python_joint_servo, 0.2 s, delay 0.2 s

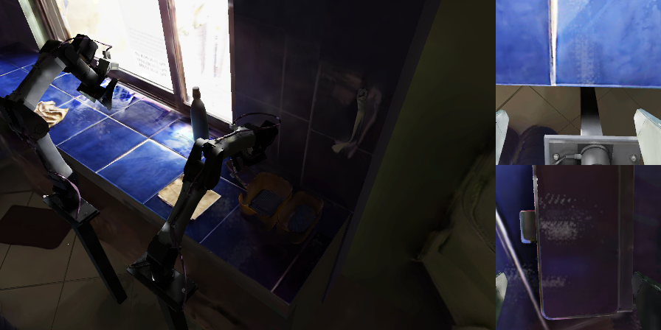R joints -1 136 122 -60 -37 -65, 512 -185 77, 23 60 -77, 94 -35 0, 87. L joints 12 85 110 -88 5 9, 270 299 313, 46 1 -89, 3 -100 0, 87. Camera -285 -787 1006, 59 43 -68, 59 -80 0
right.servo_j([-0.021, 2.382, 2.124, -1.041, -0.650, -1.143])
right.gripper.move(0.087)
left.servo_j([0.209, 1.480, 1.917, -1.530, 0.082, 0.159])
left.gripper.move(0.087)

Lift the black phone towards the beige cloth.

right.servo_j([-0.026, 2.458, 2.171, -1.049, -0.654, -1.169])
